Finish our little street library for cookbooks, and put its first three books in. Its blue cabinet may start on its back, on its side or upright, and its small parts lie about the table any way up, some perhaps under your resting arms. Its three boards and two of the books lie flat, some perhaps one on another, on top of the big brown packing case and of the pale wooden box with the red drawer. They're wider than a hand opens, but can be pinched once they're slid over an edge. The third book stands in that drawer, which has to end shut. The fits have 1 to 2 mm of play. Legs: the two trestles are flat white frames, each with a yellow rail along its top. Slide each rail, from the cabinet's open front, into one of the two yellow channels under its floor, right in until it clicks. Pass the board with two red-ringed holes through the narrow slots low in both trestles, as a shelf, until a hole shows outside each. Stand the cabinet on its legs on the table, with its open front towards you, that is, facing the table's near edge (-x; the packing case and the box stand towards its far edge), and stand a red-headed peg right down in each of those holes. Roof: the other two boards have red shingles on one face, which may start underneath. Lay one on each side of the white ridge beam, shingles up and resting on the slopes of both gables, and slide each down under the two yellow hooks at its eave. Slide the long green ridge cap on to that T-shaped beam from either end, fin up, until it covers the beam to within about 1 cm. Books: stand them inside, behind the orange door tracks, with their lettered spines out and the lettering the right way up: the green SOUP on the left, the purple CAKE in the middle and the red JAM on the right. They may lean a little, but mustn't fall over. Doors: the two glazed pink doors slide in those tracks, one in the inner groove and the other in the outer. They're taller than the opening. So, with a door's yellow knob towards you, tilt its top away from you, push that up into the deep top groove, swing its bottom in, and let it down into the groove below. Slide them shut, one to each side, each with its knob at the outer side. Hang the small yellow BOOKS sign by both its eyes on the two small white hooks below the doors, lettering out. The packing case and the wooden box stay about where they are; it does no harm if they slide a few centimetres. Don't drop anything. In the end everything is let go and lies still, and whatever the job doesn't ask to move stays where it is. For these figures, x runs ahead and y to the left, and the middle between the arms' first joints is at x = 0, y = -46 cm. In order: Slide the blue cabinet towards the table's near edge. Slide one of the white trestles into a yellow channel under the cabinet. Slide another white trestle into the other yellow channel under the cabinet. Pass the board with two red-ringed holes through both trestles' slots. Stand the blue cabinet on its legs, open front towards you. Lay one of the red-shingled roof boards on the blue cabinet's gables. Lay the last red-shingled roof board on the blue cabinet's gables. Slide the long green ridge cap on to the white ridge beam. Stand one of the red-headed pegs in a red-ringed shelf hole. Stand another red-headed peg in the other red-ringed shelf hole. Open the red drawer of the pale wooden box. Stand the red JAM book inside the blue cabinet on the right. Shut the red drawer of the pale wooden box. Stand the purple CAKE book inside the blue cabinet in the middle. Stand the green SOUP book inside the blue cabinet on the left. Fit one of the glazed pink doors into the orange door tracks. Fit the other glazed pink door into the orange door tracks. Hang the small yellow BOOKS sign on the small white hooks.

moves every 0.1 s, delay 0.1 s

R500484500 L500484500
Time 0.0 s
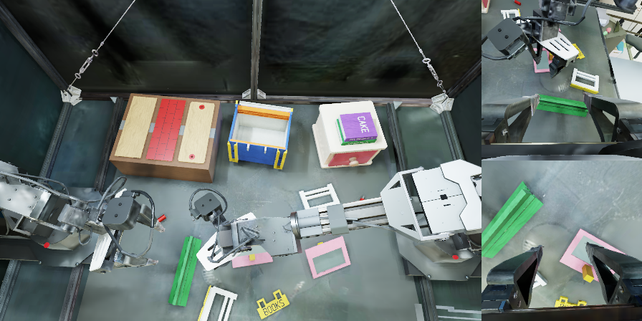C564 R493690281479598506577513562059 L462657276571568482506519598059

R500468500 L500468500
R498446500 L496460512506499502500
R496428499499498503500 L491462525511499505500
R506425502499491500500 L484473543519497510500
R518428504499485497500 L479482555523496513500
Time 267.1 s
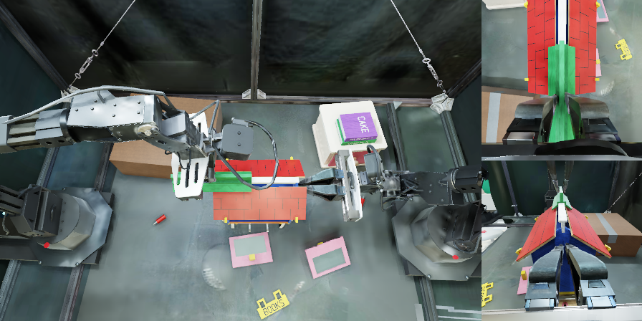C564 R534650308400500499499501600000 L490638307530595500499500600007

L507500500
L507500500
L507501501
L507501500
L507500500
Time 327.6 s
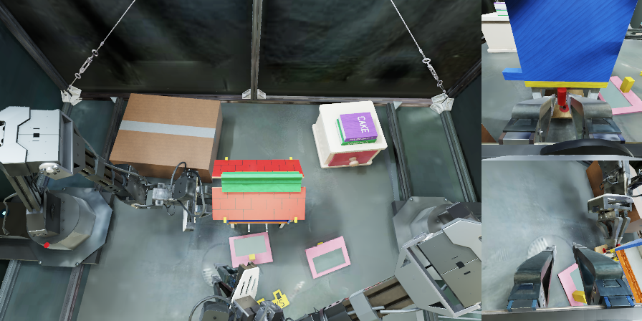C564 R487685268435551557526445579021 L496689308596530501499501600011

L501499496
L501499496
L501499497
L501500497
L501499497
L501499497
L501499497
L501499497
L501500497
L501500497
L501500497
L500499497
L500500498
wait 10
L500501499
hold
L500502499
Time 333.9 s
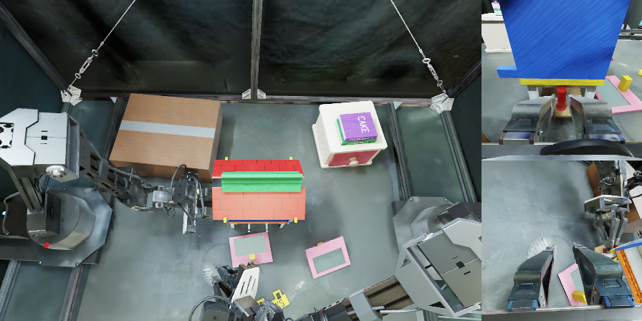C564 R487685268435551557526445579021 L496690307596528500499501600011

L497507500
L497507501
L497507500
L498505501
L499503501
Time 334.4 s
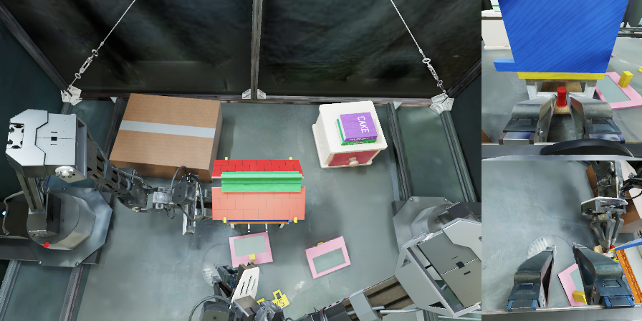C564 R487685268435551557526445579021 L495693306596529500500501600011

L499501501
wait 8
L499501501500499501514
L499501501500499501512
L499501500500500501509
hold
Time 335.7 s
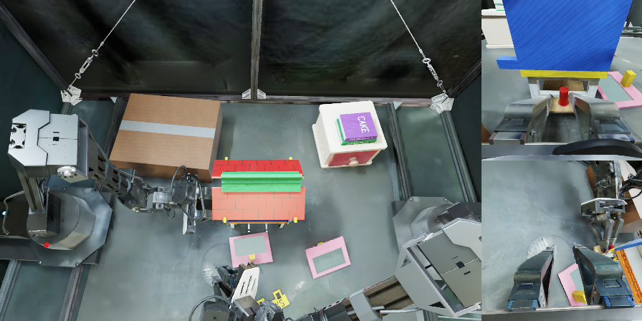C564 R487685268435551557526445579021 L495693307596529501498501600021

hold
hold
hold
hold
hold
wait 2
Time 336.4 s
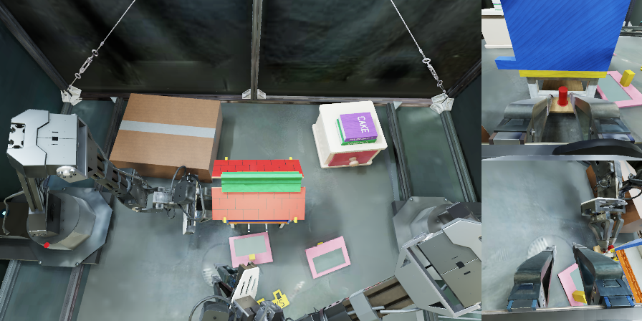C564 R487685268435551557526445579021 L495693307596530501499501600021

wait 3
R514494498498503501500 L488496500
R526486494497505502500 L477492499
R545477491495509504500 L468489500
R556471488493511505500 L467486502
R566473492493513505507 L478490502
R571475499493514505507 L490494503
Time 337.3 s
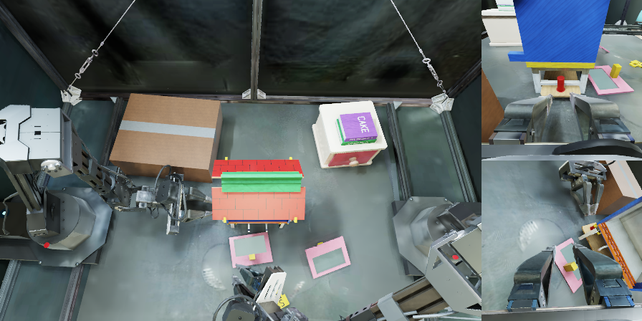C564 R506677266442552562541452578024 L484690306595531500500501600021

R573481509494517505508 L497497502
R573485514494518506505 L499497502
R571492524496520507507 L499497502
R570497530497521508505 L499498502
R564503541498523510508 L499498502
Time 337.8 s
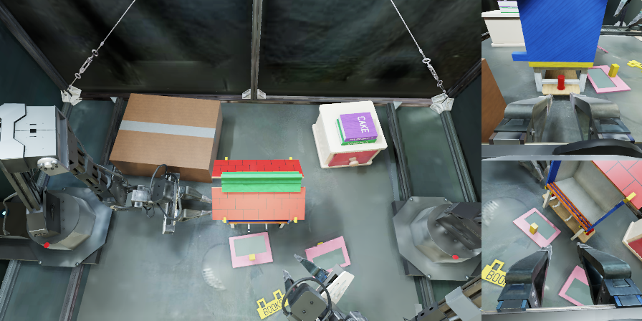C564 R536670273455551573568466565036 L483690306595530500500501600021

R559506548500524511505 L500498502
R551511556502523513508 L500498502
R545514561504523513505 L499498502
R541516566505521513500 L499498502
R540516568506520512500 L499498502
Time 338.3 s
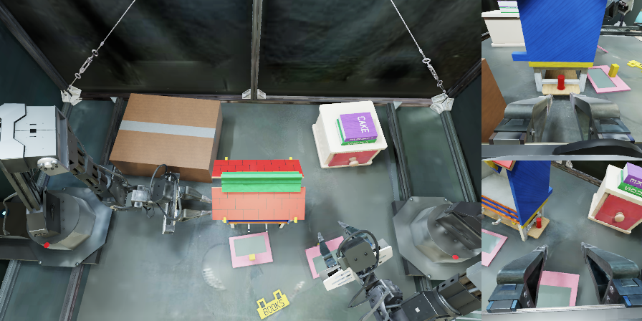C564 R558674296473543586592485536045 L483690306595530500500501600021

R540517566505517511500 L500498502
R541518564505515509500 L500498502
R546518561503513507500 L500498502
R551518558502512504500 L500498502
R537513537502508501500 L499498502
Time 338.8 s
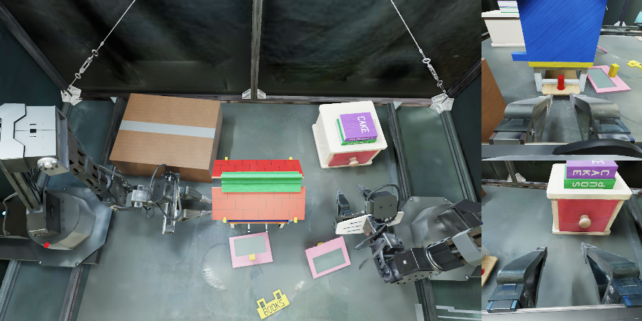C564 R576681322487536592599503513045 L483690306595530500500501600021

R521507518502503497500 L500498502
R509503505502500496500 L500498502
R507502503502500496500 L499498502
R507502503502500496500 L499498502
R507502503502500496500 L499498502
R508502503502500497500 L500498502
R508502503502500496500 L500498502
R507502503502500496500 L499498502
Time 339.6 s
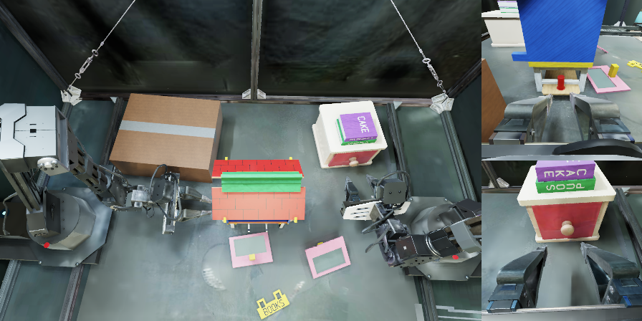C564 R580682326489536593599504510045 L483689306595530500500501600021

R507502503502500496500 L499498502
R507502503502500496500 L499498502
R507502503502500496500 L500498501
R507502503502501496500 L500498502
R507502503502501496500 L500498502
R506501502501500497500 L500499502
R505501502 L500498502
R505501502 L500498502
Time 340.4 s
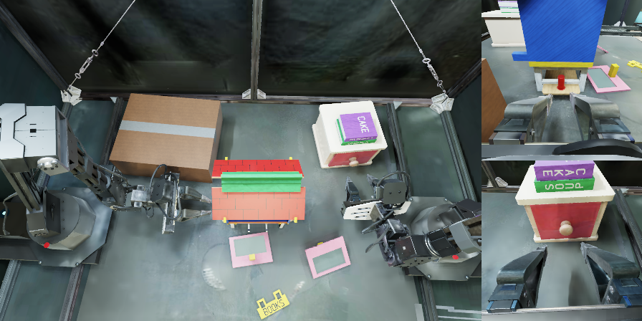C564 R580682326489535593599502510045 L483689306595530500500501600021

R504501502 L500498502
R505501502 L500498502
R504501502 L500499502
R504501502
R504501502
R504501501
R504501501
R504501501
R504501501
R502502510
R501504518502501498500
R502504516502502498500
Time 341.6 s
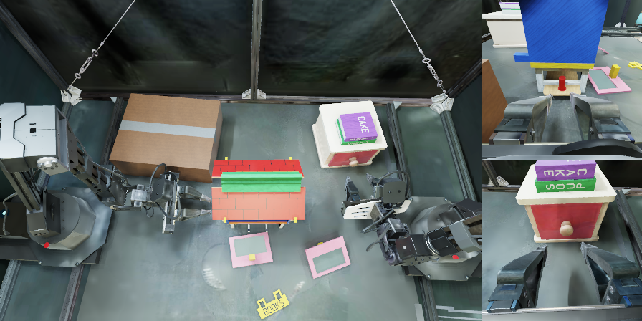C564 R580683328489535593599502511045 L483689307596530500499501600021

R502505515
R500505514
R501505515
R503504511
R503504508
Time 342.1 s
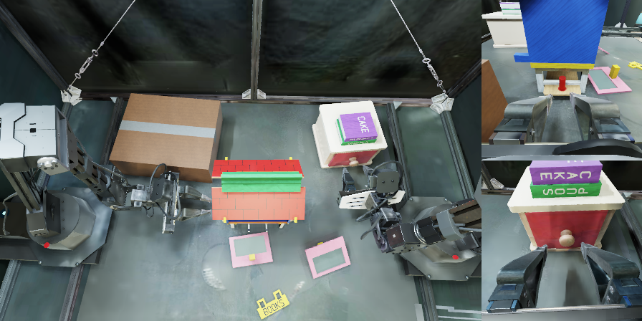C564 R580684334490534593599501510045 L483689307596530500499501600021

R502504508
R503504509
R503504509
R503504509
R503504508
